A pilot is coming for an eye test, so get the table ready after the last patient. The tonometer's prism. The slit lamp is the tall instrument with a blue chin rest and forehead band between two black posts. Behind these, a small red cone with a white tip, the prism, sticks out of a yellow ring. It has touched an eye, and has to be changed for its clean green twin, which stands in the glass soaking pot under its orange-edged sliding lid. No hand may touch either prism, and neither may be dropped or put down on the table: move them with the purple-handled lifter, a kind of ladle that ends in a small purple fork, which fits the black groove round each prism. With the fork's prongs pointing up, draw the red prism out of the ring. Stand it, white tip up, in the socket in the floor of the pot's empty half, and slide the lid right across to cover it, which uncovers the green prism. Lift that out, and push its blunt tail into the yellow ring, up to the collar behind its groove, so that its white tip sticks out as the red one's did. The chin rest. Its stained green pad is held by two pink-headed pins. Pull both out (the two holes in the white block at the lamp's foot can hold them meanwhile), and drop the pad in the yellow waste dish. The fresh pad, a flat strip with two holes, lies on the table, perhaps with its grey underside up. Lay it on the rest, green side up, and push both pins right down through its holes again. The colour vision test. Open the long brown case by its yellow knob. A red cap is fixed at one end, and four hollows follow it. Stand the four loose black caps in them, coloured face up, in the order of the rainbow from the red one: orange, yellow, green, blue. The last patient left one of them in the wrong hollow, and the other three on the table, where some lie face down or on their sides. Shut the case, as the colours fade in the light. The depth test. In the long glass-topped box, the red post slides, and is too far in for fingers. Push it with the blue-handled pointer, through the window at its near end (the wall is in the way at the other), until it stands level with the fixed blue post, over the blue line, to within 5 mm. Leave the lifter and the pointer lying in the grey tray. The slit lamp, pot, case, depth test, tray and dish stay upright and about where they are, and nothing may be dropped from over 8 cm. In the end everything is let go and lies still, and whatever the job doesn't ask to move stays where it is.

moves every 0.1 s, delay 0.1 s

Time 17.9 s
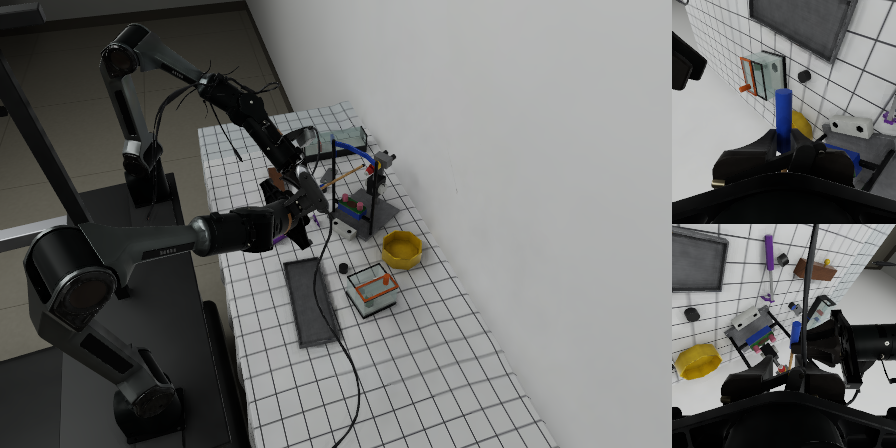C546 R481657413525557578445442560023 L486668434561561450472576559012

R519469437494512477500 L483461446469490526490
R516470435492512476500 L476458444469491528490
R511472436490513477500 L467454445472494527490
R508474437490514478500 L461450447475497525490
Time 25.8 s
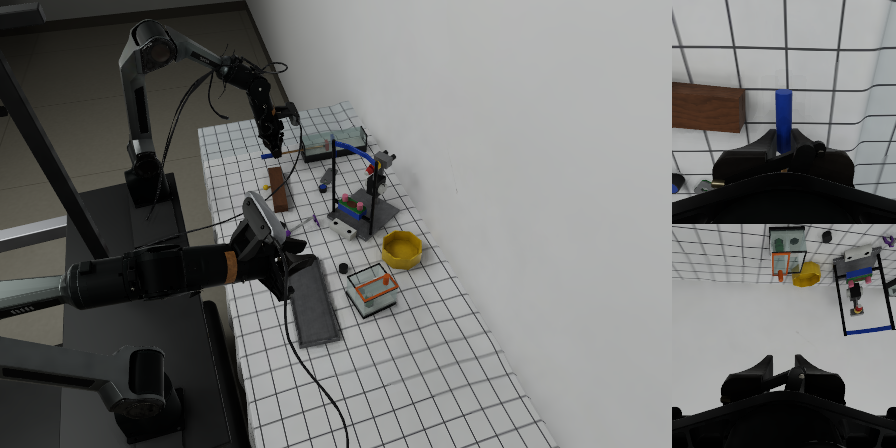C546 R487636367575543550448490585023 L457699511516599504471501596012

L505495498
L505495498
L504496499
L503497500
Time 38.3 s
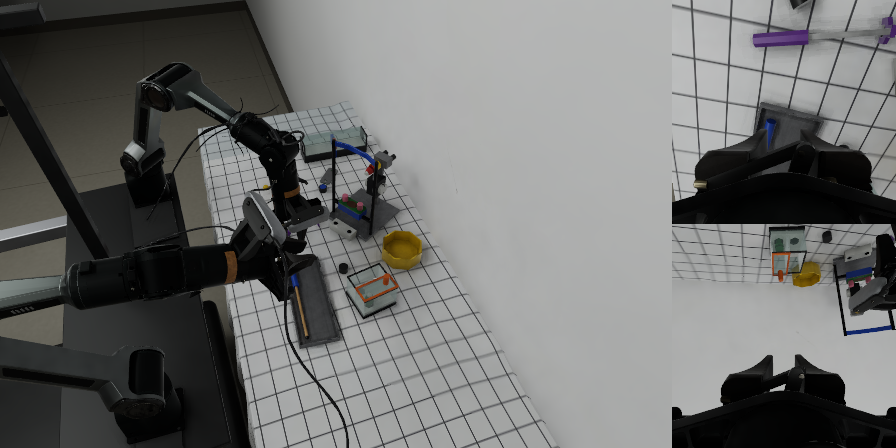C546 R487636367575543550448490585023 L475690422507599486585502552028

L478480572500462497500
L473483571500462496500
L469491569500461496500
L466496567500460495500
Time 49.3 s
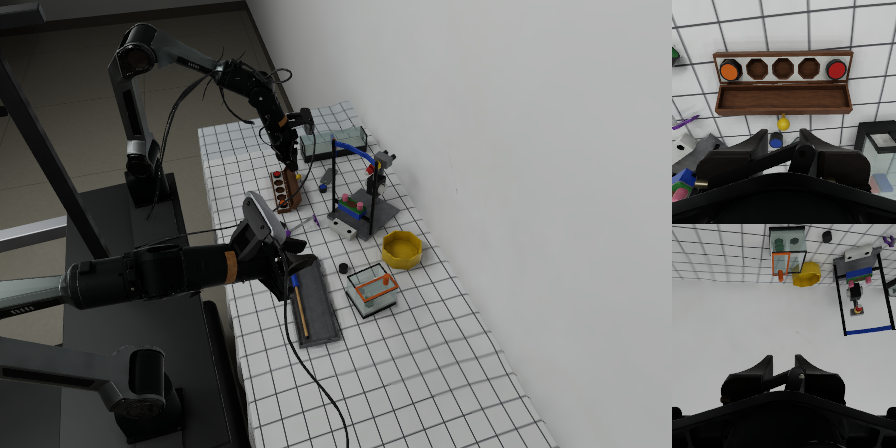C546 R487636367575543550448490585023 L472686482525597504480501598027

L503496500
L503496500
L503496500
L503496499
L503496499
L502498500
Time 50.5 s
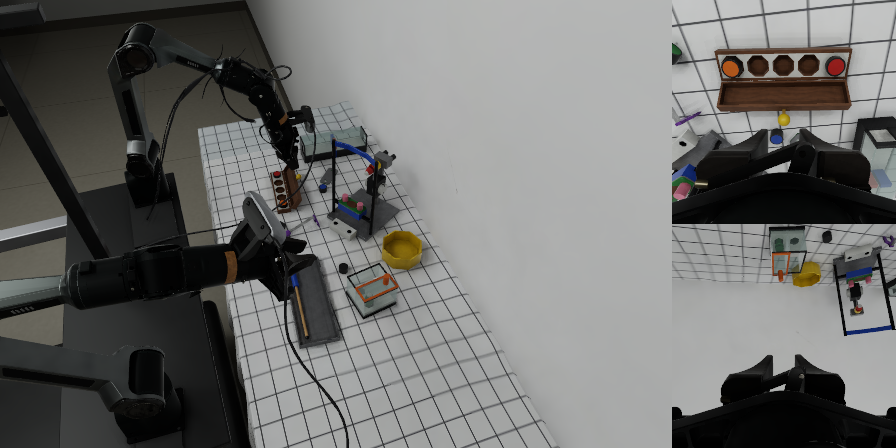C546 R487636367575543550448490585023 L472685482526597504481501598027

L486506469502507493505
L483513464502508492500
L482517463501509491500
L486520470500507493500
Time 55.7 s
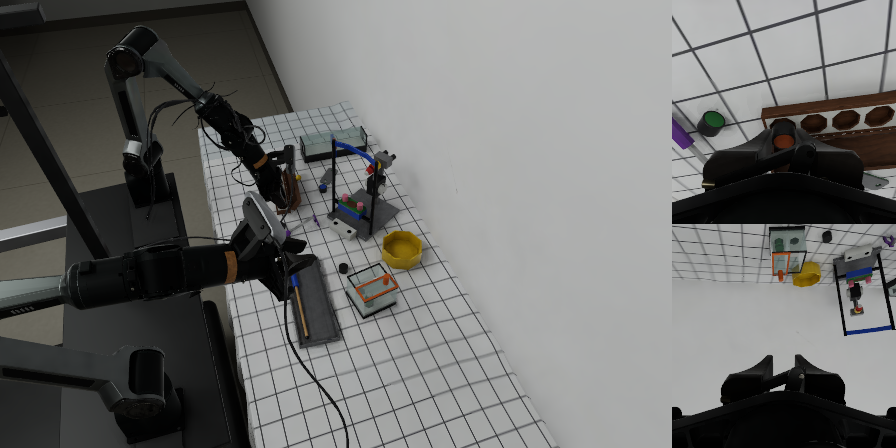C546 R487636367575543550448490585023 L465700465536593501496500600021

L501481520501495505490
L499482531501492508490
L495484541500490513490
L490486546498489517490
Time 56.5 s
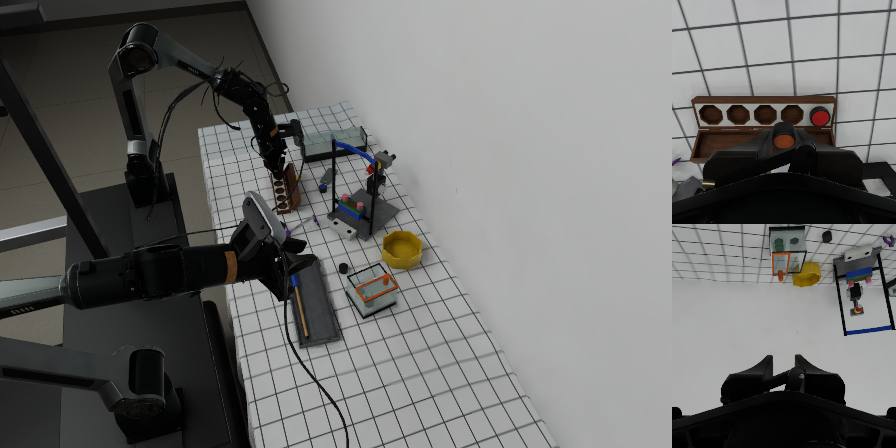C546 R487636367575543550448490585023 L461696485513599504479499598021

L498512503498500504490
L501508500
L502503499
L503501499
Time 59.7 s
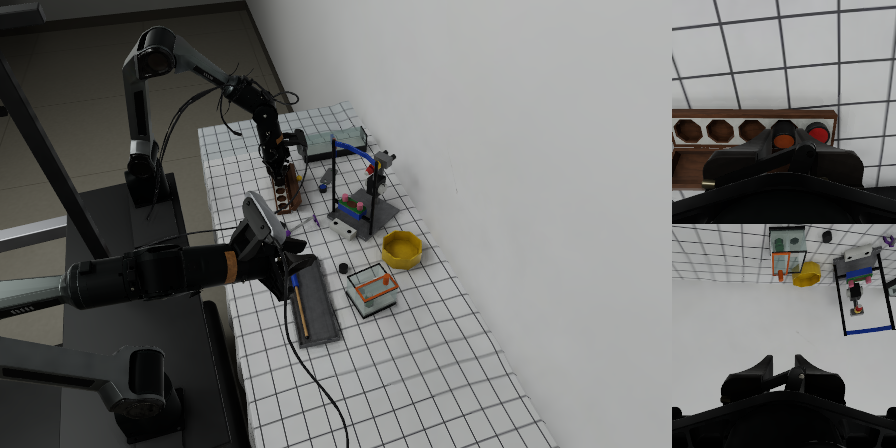C546 R487636367575543550448490585023 L461703486508600501480501598021

L499501499
L498501499
L498501499
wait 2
L499501499500500500514
L499501499500500500506
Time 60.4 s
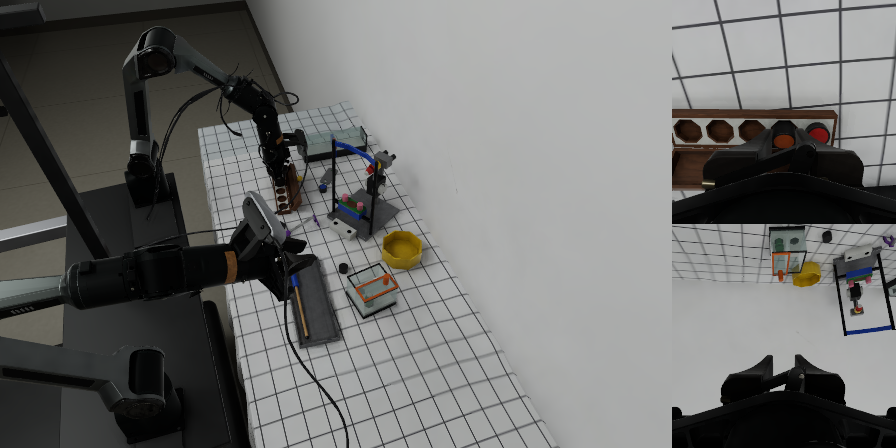C546 R487636367575543550448490585023 L461703486509600501480501598021

hold
hold
L501498502
L501498502
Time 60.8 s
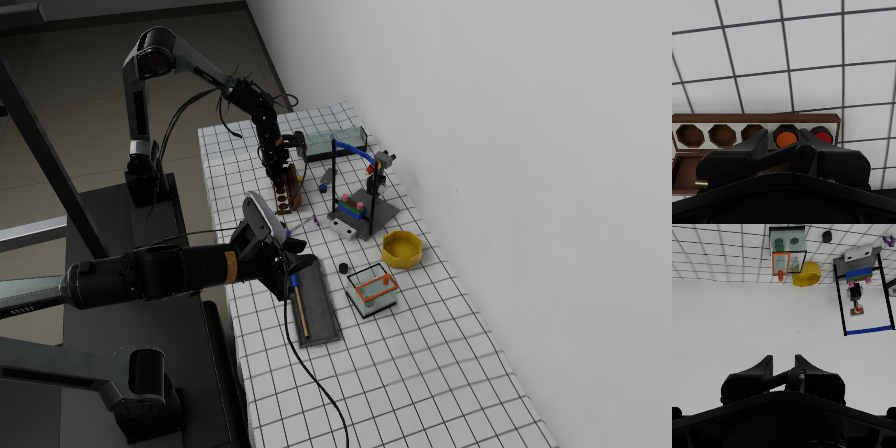C546 R487636367575543550448490585023 L461704486508600501481501598027

L501499502
L501499502
L501499502
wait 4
L501497500
L501495500
L500487500
L500480501
L503470500
L506464499500501498500
L520459497500504494509
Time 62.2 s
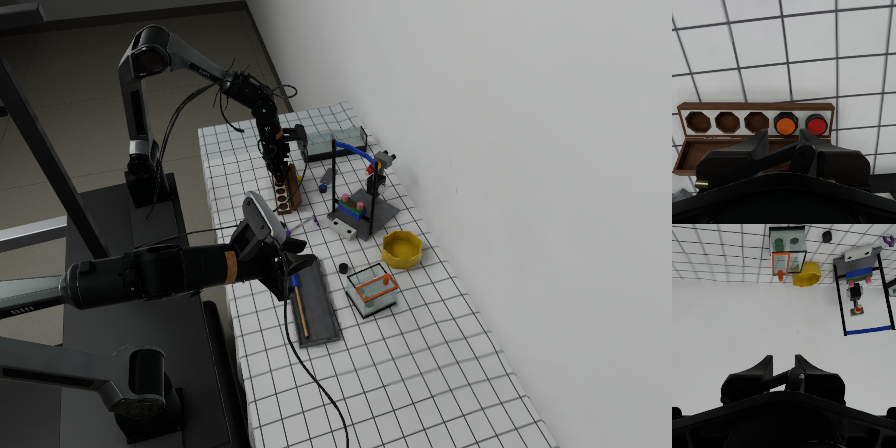C546 R487636367575543550448490585023 L462697486510600501481501598027

L531457495501507491509
L544467492501510489506
L551478490502512489500
L547501489501511492500
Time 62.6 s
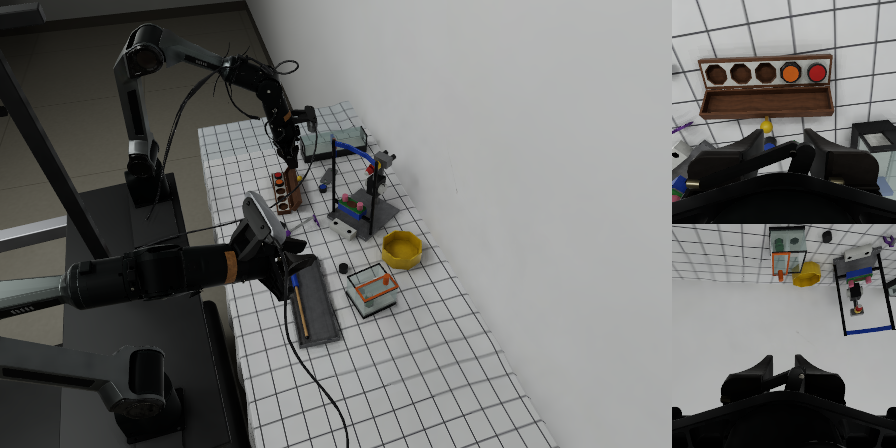C546 R487636367575543550448490585023 L474685486520598501487502599035

L542520489501510495500
L531527491501507498500
L524527493501506499500
L515519494500504499500
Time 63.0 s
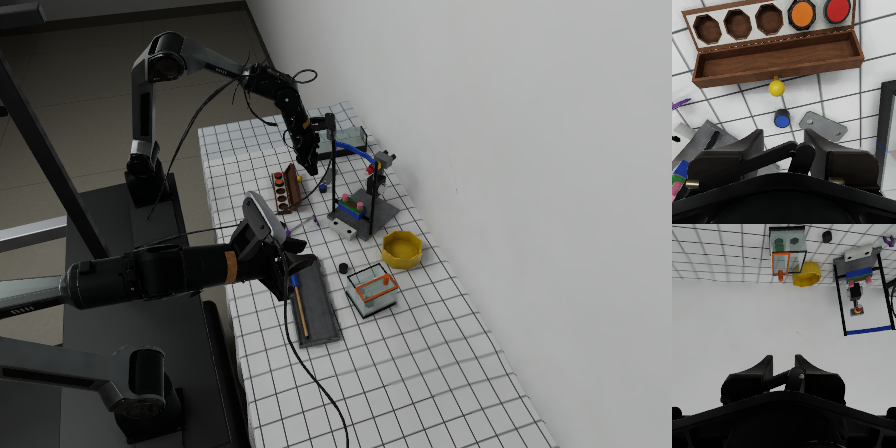C546 R487636367575543550448490585023 L486691483525597500495501600035

L511512496500503499500
L507505496
L505501496
L504499496
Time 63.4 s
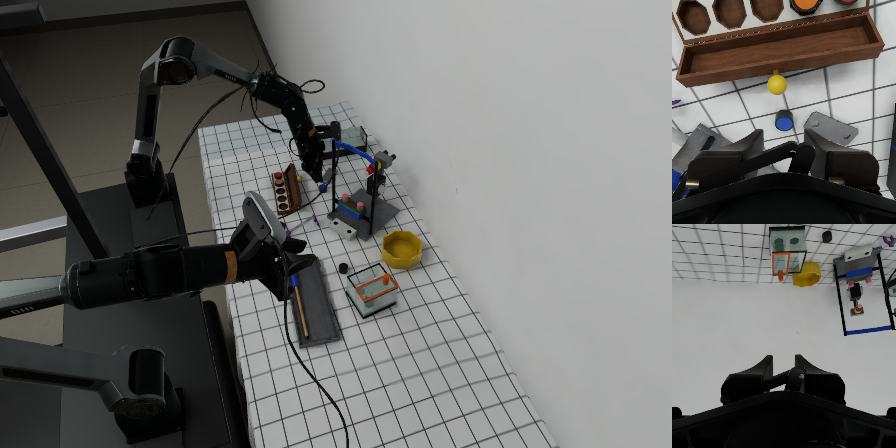C546 R487636367575543550448490585023 L488695483524597499497501600035

L504499496
L503499497
L503500497
L502500497
L502500498
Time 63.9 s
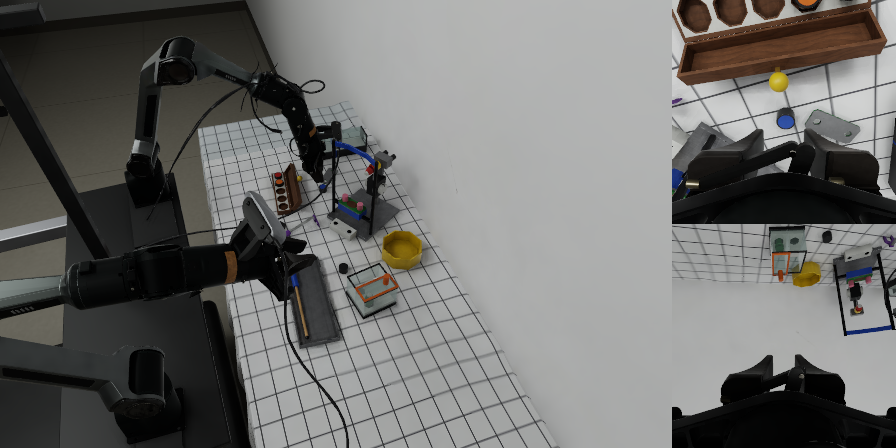C546 R487636367575543550448490585023 L489695482525597499498501600035

hold
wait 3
L500501500
L500503500
L501506500
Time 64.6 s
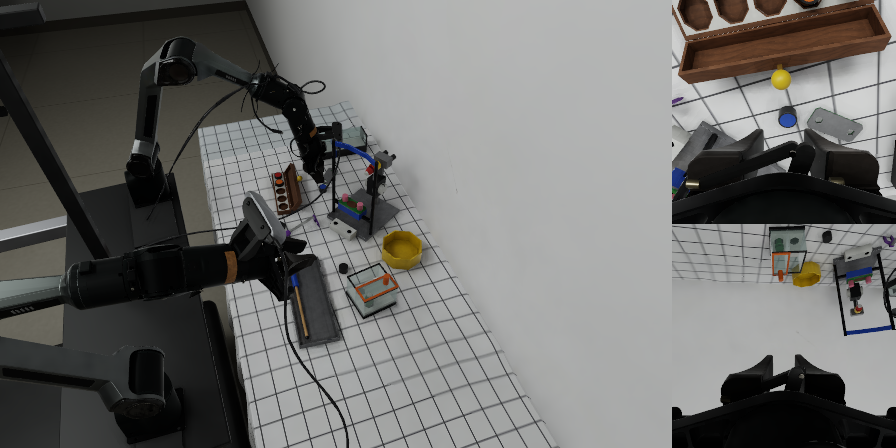C546 R487636367575543550448490585023 L489695482525597499499501600035

L501508500
L500508500
L499508500
L498509500
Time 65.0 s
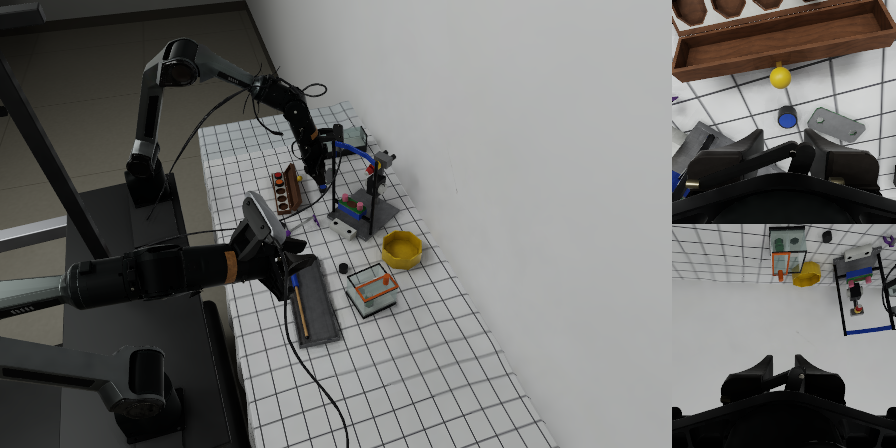C546 R487636367575543550448490585023 L490697482526597499499501600035

L498510499
L497511499
L496512499
L496512499
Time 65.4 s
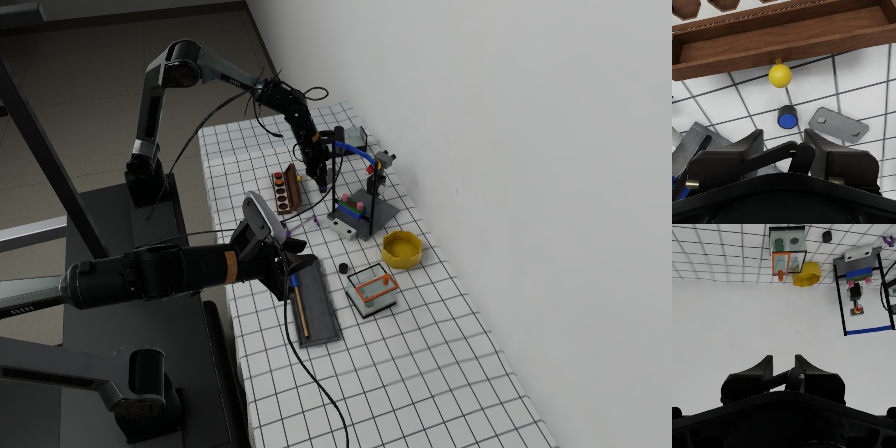C546 R487636367575543550448490585023 L491699482527596499499501600035

L496512500
L496512500
L496512499
L496512499
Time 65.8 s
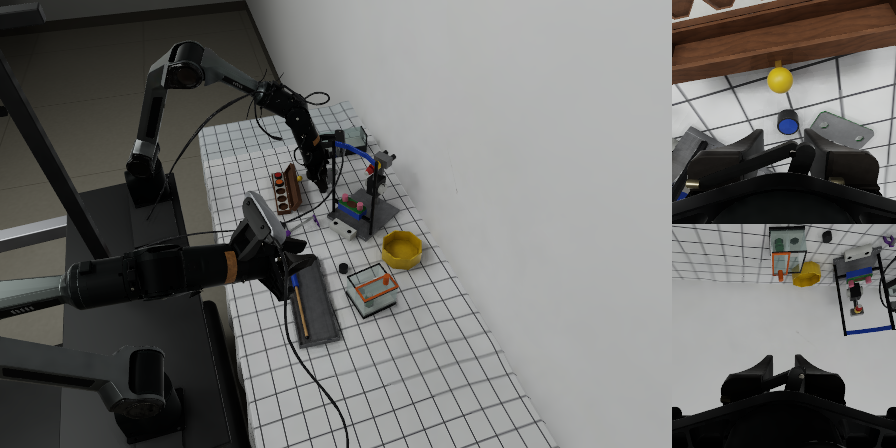C546 R487636367575543550448490585023 L491701482527596499499501600035

L496512500
L496511500
L495510500
L495510500
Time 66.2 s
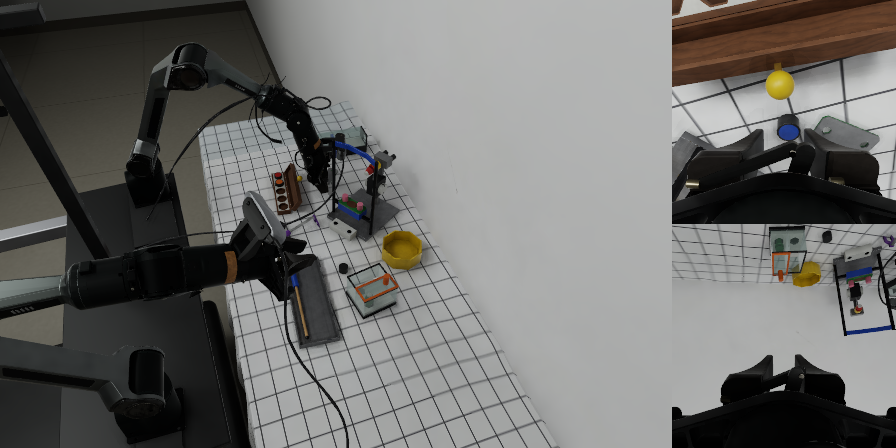C546 R487636367575543550448490585023 L492704482527596499499501600035

L495510500
L495510499
L494509499
L494509499
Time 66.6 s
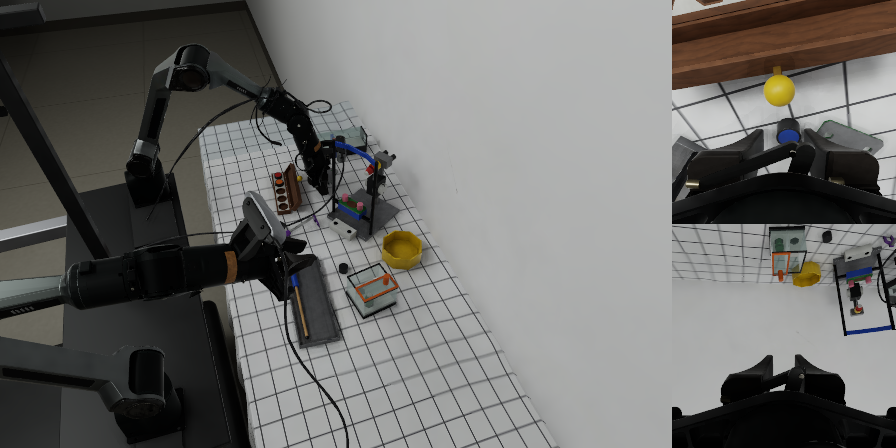C546 R487636367575543550448490585023 L492706482527596499499501600035

L495508500
L495508500
L495507500
L495507500
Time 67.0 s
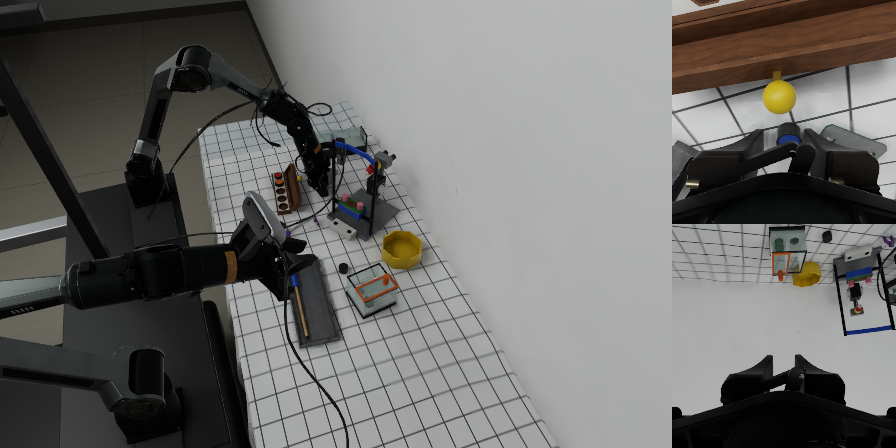C546 R487636367575543550448490585023 L492707482527596499499501600035

L494506500
L494505500
L494504500
L494504500
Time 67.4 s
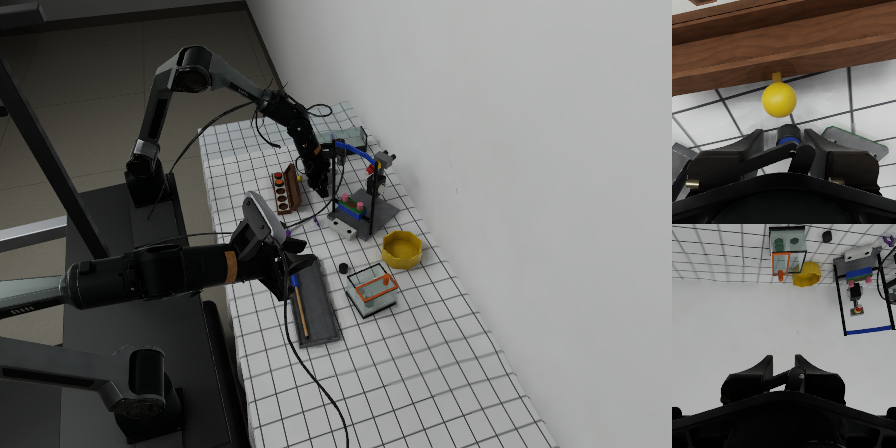C546 R487636367575543550448490585023 L492708482527596499499501600035

L494504500
L500500500500500500500
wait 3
L499499501
L498498501
L497496502
L496494503500499502500
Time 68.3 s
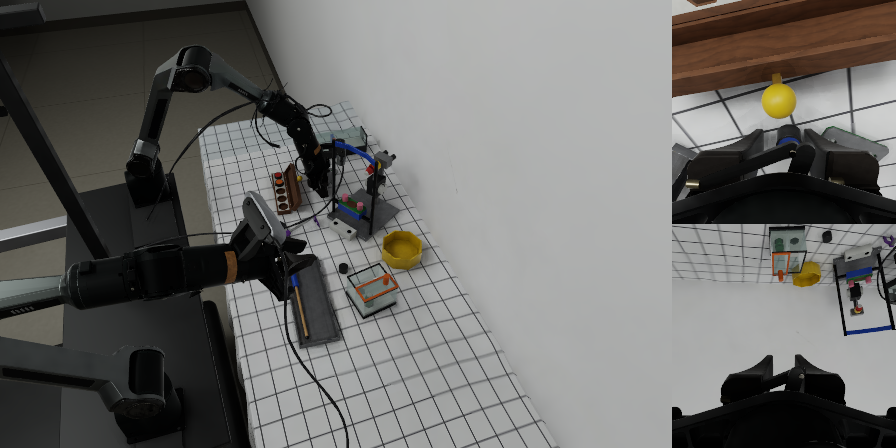C546 R487636367575543550448490585023 L492708482527596499499501600035

L495494503
L495493503
L497493503
L499493503
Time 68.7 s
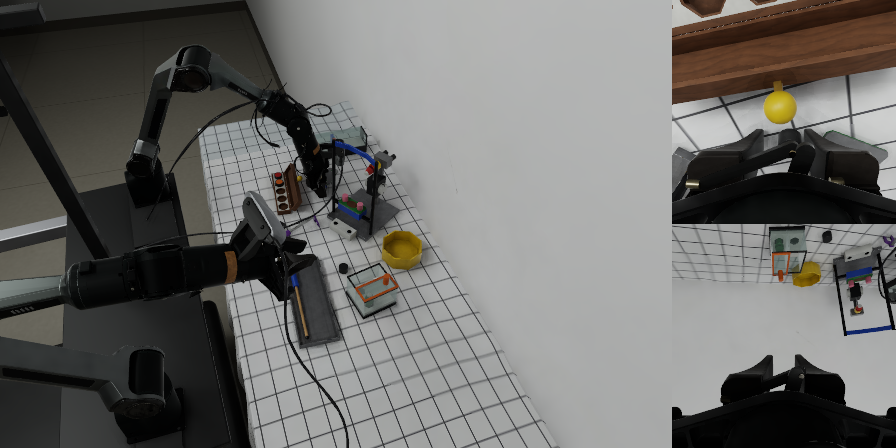C546 R487636367575543550448490585023 L490708482525597499499501600035

L499493503
L499494503
L499494503
L500495502
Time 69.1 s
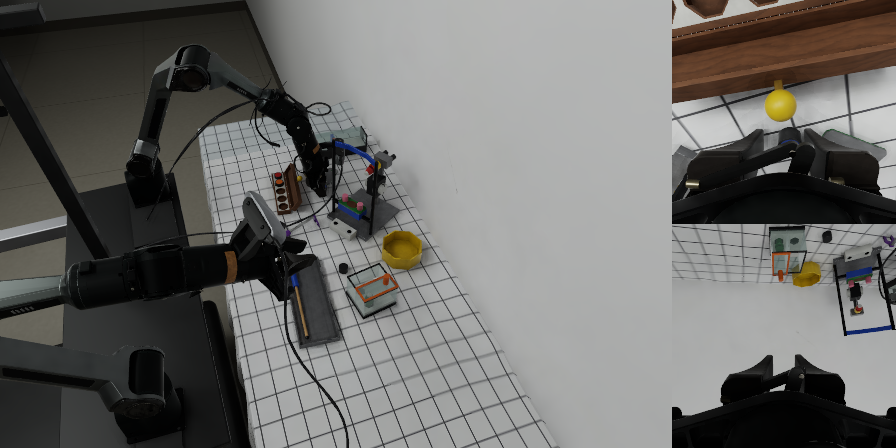C546 R487636367575543550448490585023 L490707482525597499499501600035

L500497502
L500499502
hold
L501499500500500500464
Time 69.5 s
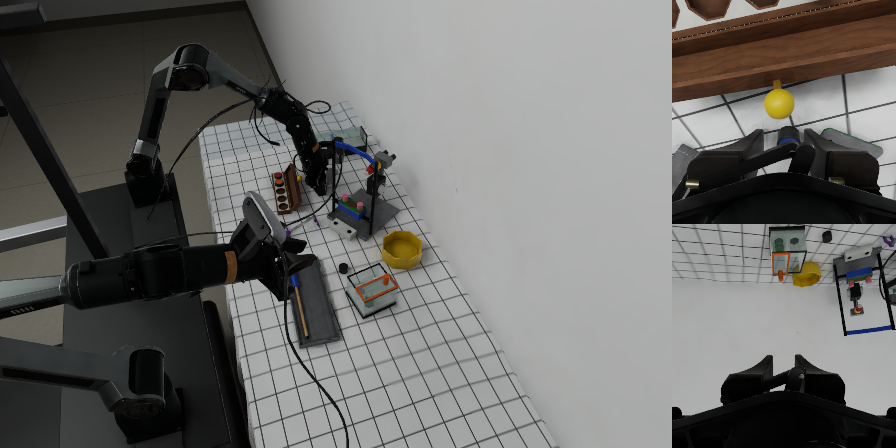C546 R487636367575543550448490585023 L490706482525597499499501600035

L501499500500500500464
L501499500500500500478
L501499500500500499480
L501499500500500499480
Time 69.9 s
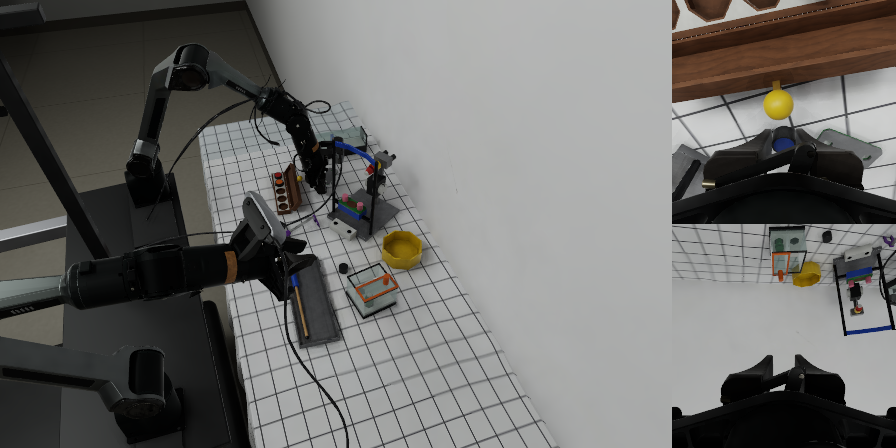C546 R487636367575543550448490585023 L490706482525597499499501600021

L501499500500500500480
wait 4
L501497500
L500494500
L500485500
L499478500
L498470498
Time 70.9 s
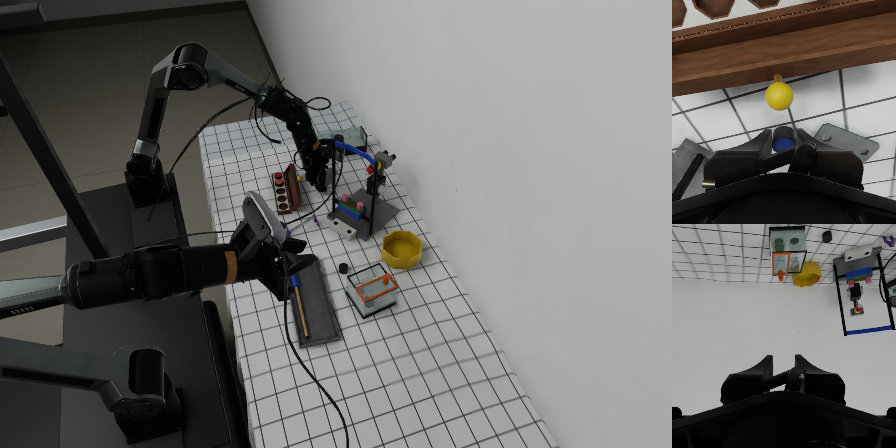C546 R487636367575543550448490585023 L490703482524597499499502600021

L497466496
L490460492
L484455489499499501490
L469457481498498504490
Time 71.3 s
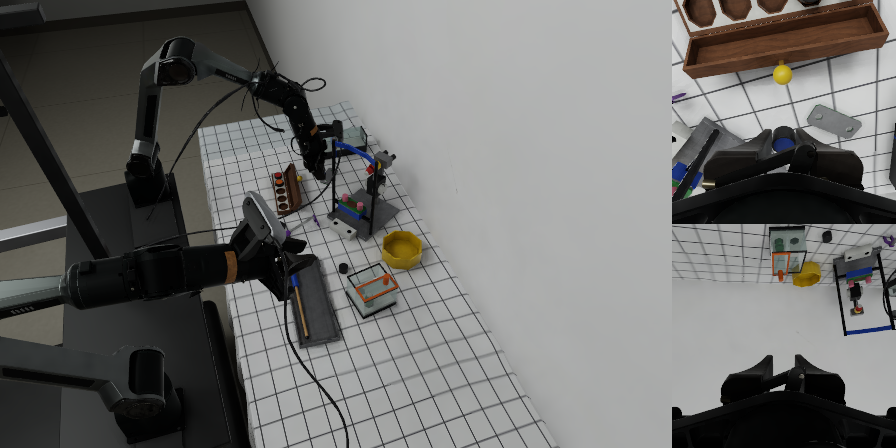C546 R487636367575543550448490585023 L489692482525597499498502600021

L459460475497496506490
L448482470497494512490
L441504469497493517490
L448528470498493520490
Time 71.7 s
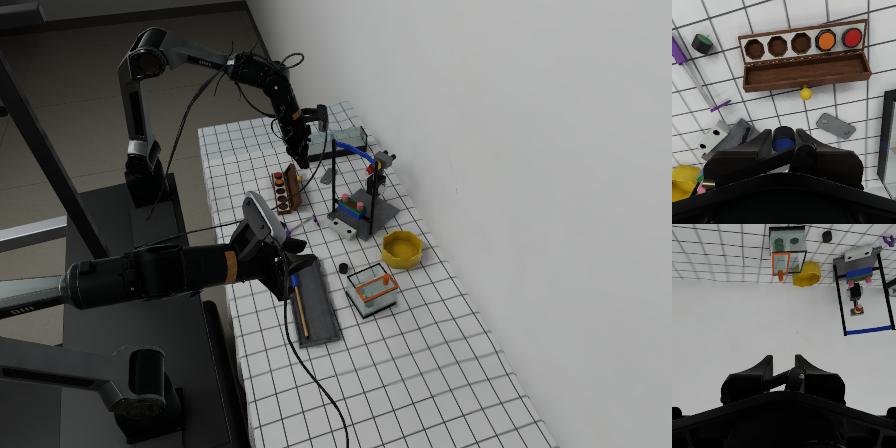C546 R487636367575543550448490585023 L477679474519598497492504600021

L458541472500493520490
L476544477501494516490
L487545482501495513490
L494539488501497508490
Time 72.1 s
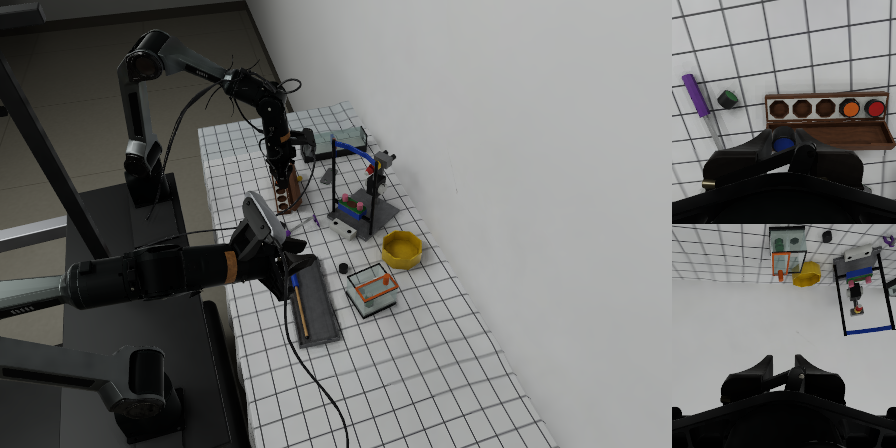C546 R487636367575543550448490585023 L466689466501600497484503599021

L497533493501499504490
L498525495
L498519497
L497513498
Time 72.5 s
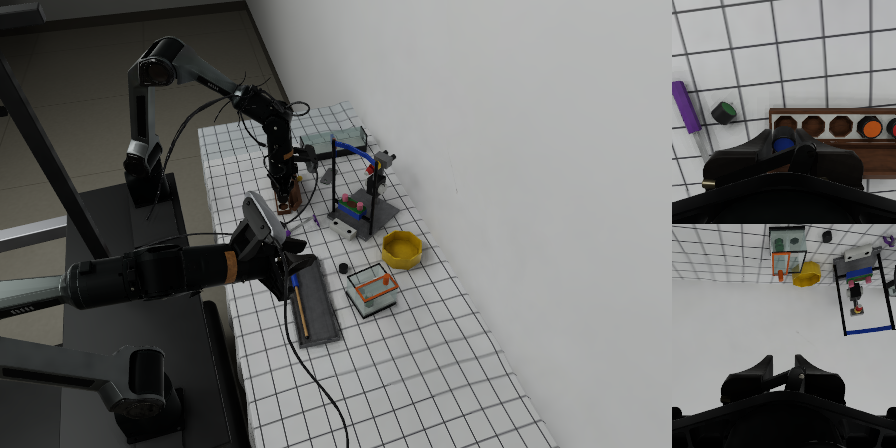C546 R487636367575543550448490585023 L465698464497600498481502598021

L497509498
L496507499
L496507498
L496507498
L496507499
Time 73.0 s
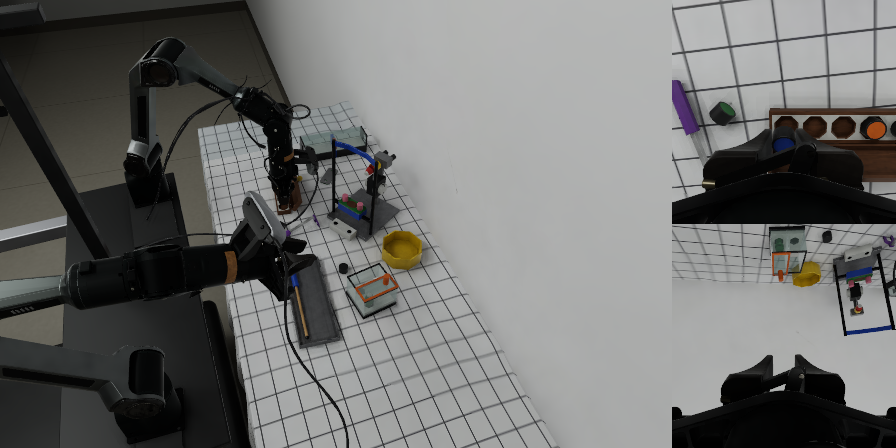C546 R487636367575543550448490585023 L465699463497600498481502598021

L497506499
L498504499
hold
hold
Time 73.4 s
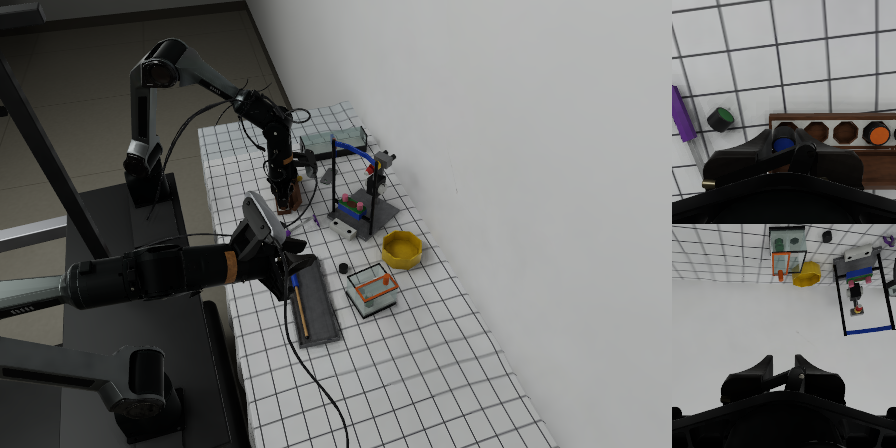C546 R487636367575543550448490585023 L465700463496600498482501598021

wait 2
L500500501
L501501501
L501503502
L502504502
L503504502
L503504502
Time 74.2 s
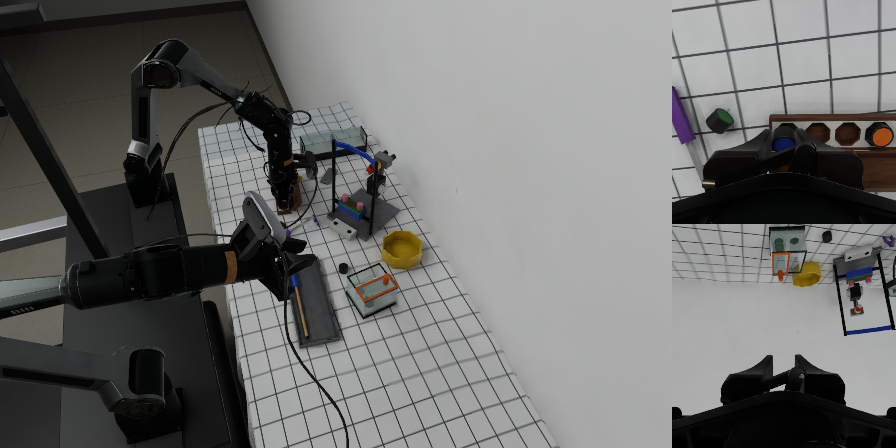C546 R487636367575543550448490585023 L465701463496600498482501598021

L503504502
L504504502
L503503502
L503503502
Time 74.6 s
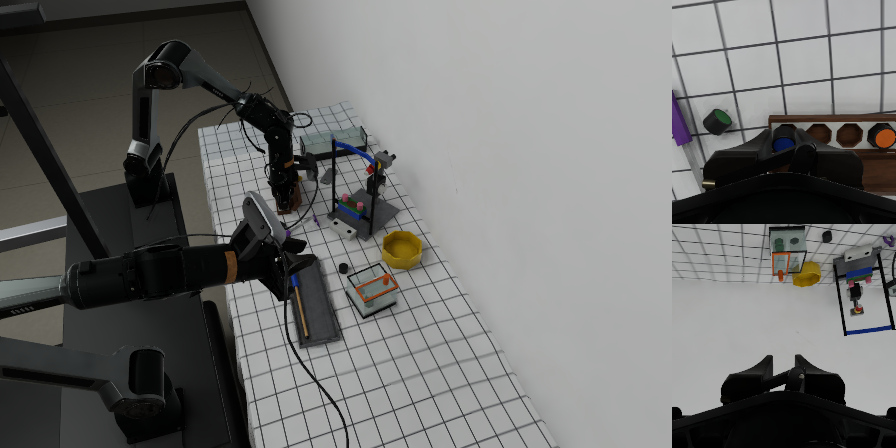C546 R487636367575543550448490585023 L465702463495600499482501598021

L503503502
L503503501
L502503501
L502502501
L502502501
L502502500
hold
L500498500
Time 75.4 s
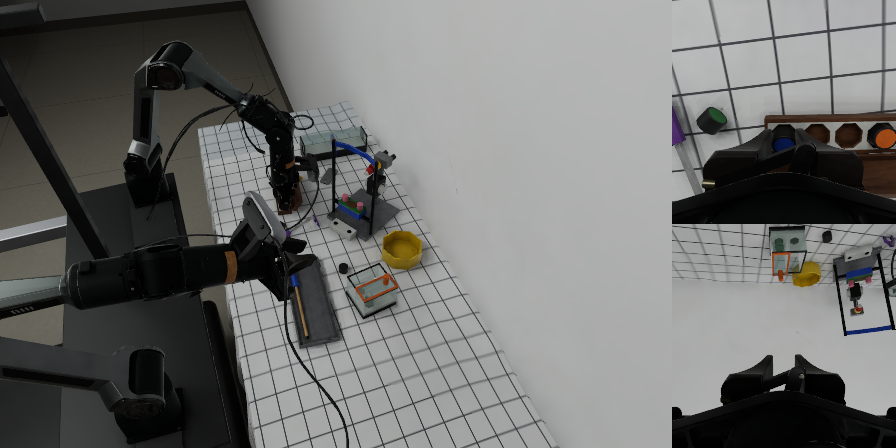C546 R487636367575543550448490585023 L465704464495600499482500598021

L500498500499499500514
L500498500499500500513
L500498499499500500511
L500498499
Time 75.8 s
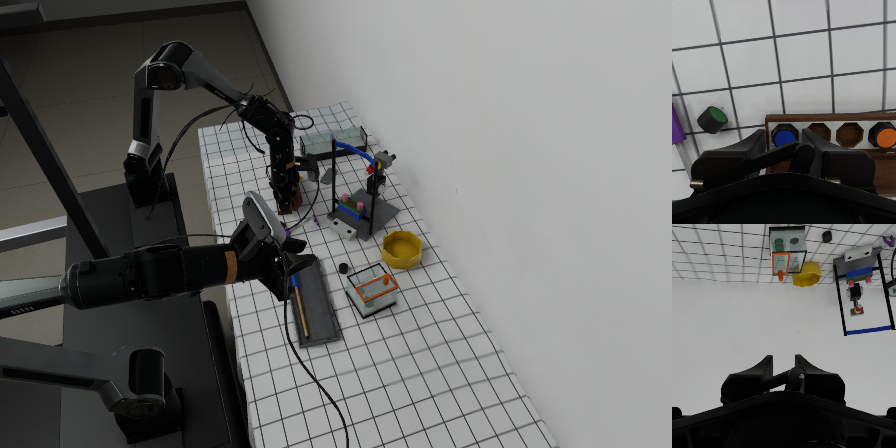C546 R487636367575543550448490585023 L466704464496600498482501598032

hold
hold
hold
hold
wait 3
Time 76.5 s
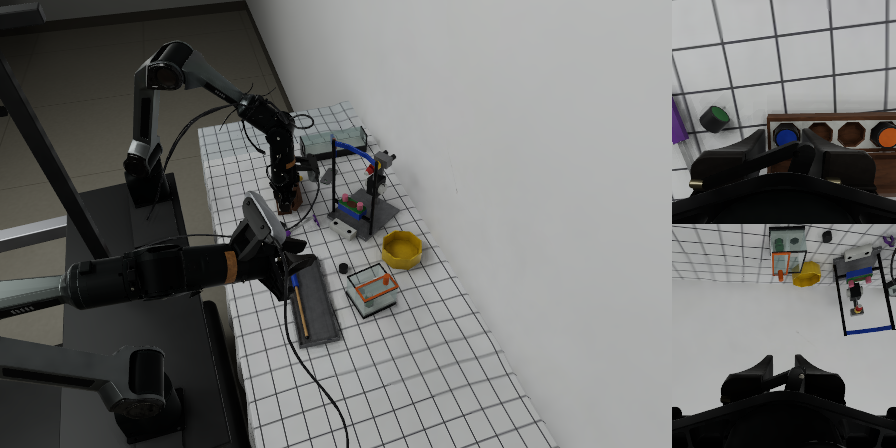C546 R487636367575543550448490585023 L466704463496600498482501598032

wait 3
R498503498 L499498500
R496505496500501500500 L499495500
R489512492500503500500 L500487500
R483519487500504500500 L501480500
R480525483500506500500 L500471494500503498500
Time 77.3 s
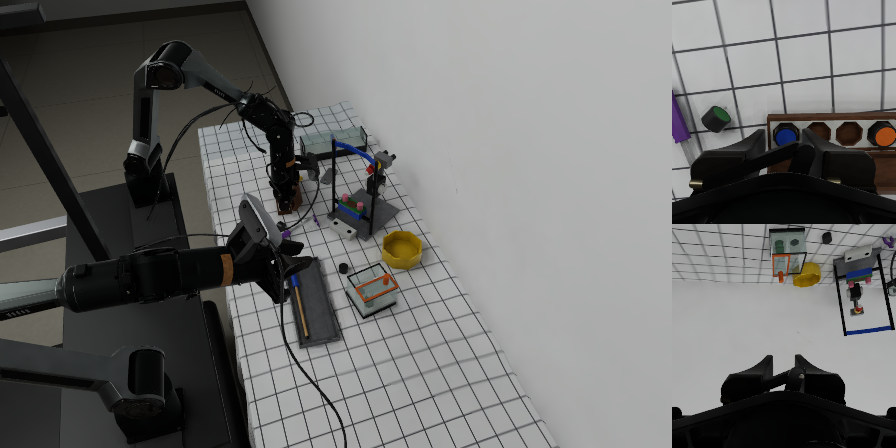C546 R485638366576543550449490586023 L466702463495600498482501598032

R479528482499505500500 L498466489500507496500
R483525484500506500500 L498469474499517492500
R486522487500505500500 L499475461498526488500
R491515491500503500500 L510487449497532484500
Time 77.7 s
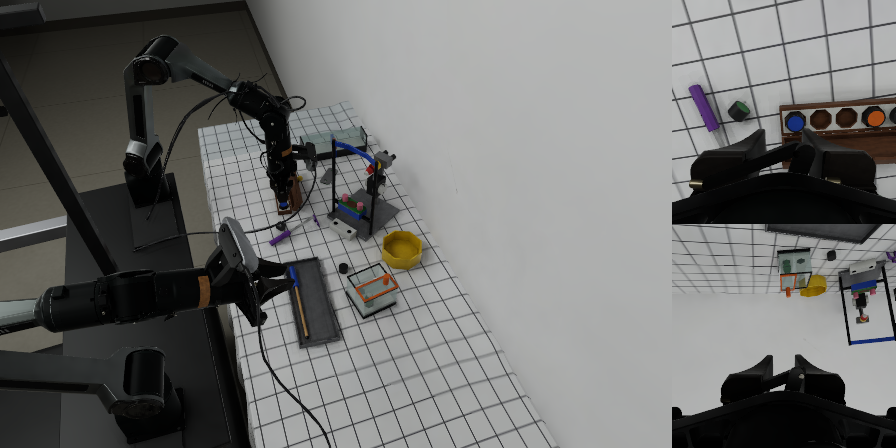C546 R478645361579542545454491588023 L466692459500600497492503600032

R494511494 L521498443496533481500
R497506497 L537506440496528480500
R498504498 L548510440495524480500
R498504499 L556511442495519480500
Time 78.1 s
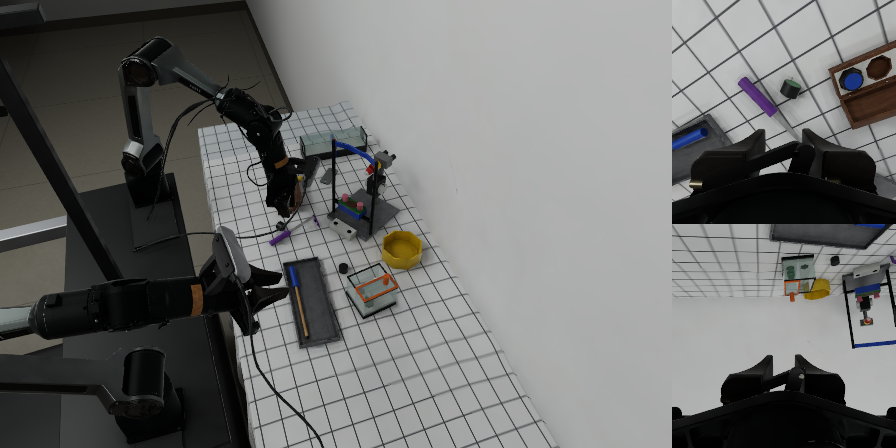C546 R477647359580541544456491589023 L473690442517598490526505596032

R498505500 L559508444495516480500
R498505500 L555506449495512482500
R498505500 L549504454495509484500
R499503500 L539503462496507487500
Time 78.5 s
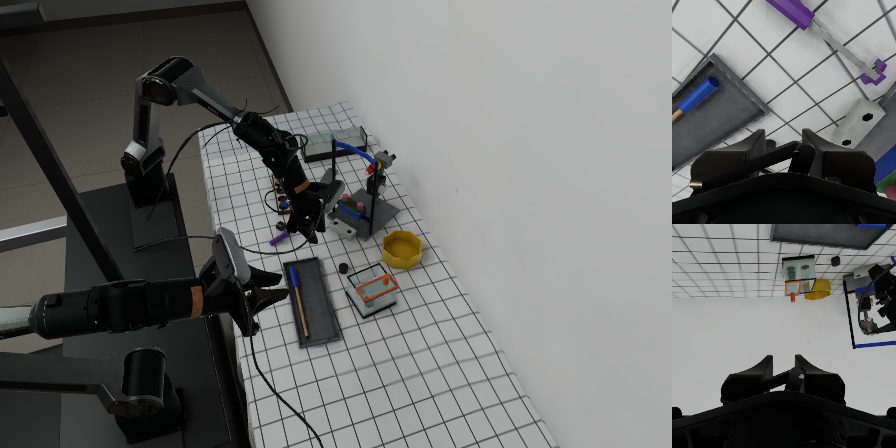C546 R477648359580542544456491589023 L491694425532593481543503590032

L532502468496505489500
L522501477497504492500
L515500483498503493500
L509499489499502495500
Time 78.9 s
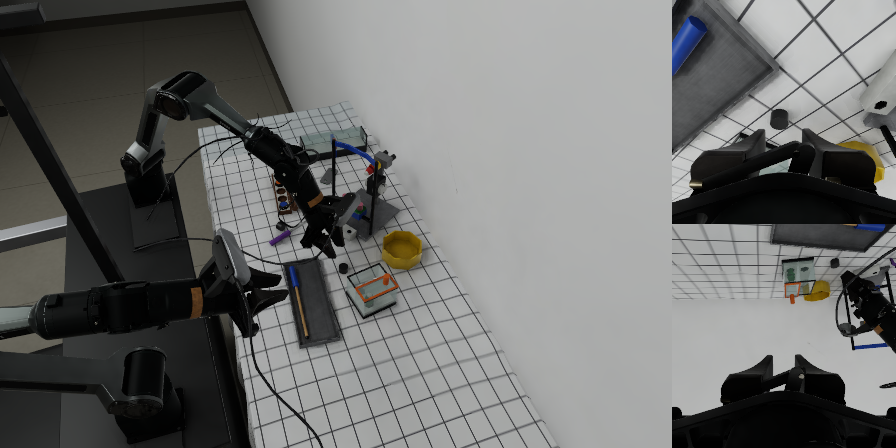C546 R477648359580542544456491589023 L500696417540589477548502588032

L505499492499501497500
L503499494
L503499495
L502499495
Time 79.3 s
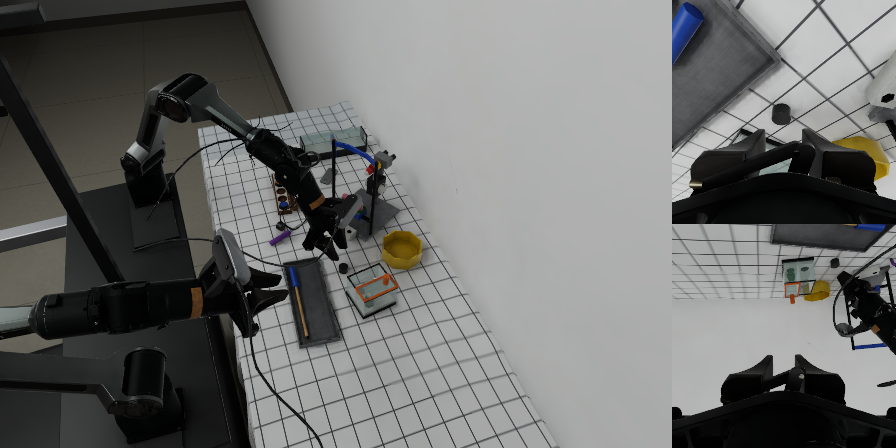C546 R477648359580542544456491589023 L501696416541588476548501588032

L502499495
L502499495
L502499497
hold
hold
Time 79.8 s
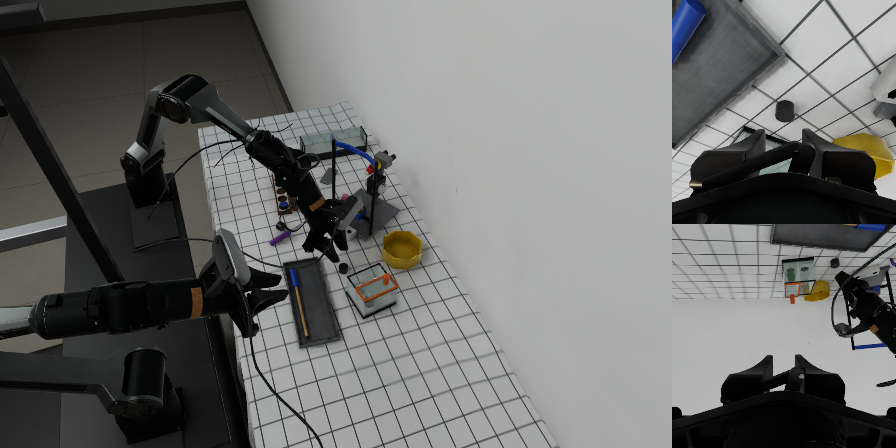C546 R477648359580542544456491589023 L502696415542587475549501587032

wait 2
L501504500
L502509499
L504517498
L505522497
L505522497
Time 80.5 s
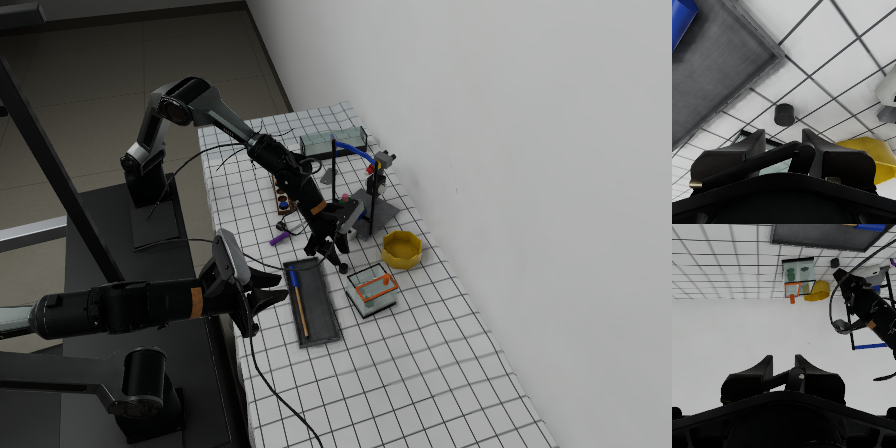C546 R477648359580542544456491589023 L503699414542587475549501587032

L505519497
L503512498
L502508498
L501503498
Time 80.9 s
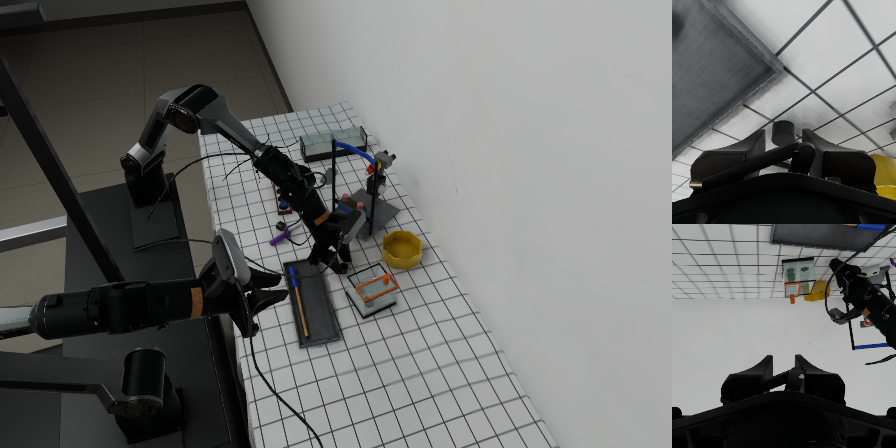C546 R477648359580542544456491589023 L504705414542587476549501587032

hold
hold
hold
hold
L500500500500500499468
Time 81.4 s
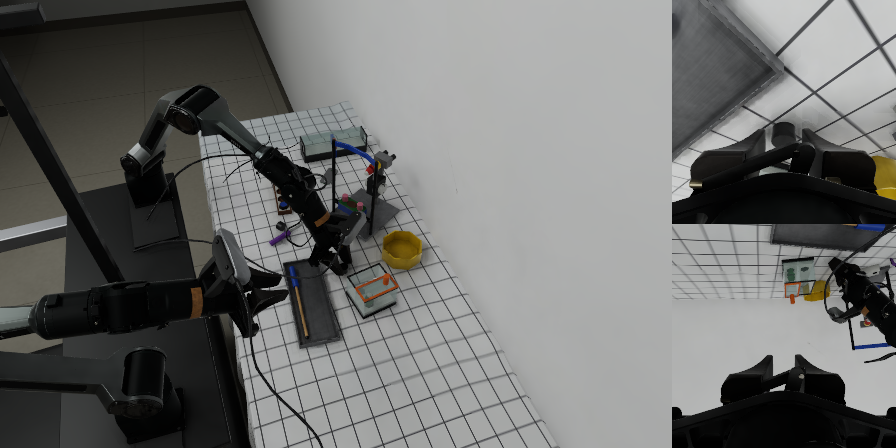C546 R477648359580542544456491589023 L504706414542587475549501587032

L500500500500500499468
L500500500500500500480
L498501501500500501480
L498501501500500501480
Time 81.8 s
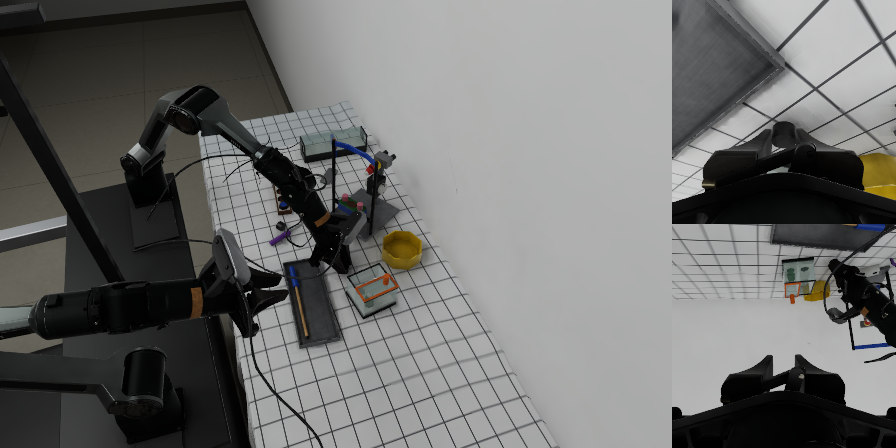C546 R477648359580542544456491589023 L505706413543587475549501587021

L498501501
L498501501
L499501501
L499501501
L499501501
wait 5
L500497501
L500493501
L500484501
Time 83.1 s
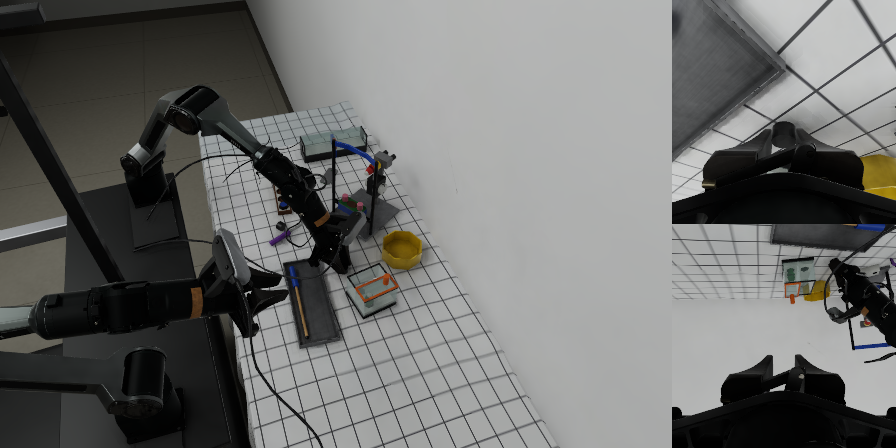C546 R477648359580542544456491589023 L504706413542587475549501587021

L501475500
L501468503499499499490
L501464505498497499490
L490468513497493504490
